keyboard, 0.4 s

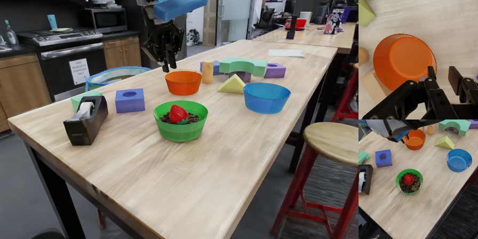R -31 165 615, 16 98 15, -72 22 -66, 26. Camera 263, -1 48 88, 100 1 0

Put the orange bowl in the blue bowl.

> a2 f8 w4
